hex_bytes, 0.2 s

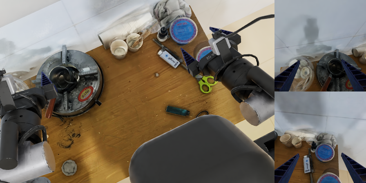R 174 946 317, -53 44 73, 81 -2 59, 103. L -300 878 184, -23 57 79, 96 -1 28, 103. Camera 1113, 0 99 17, 100 0 0

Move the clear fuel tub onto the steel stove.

6B884375882286D803000800800800800800800000
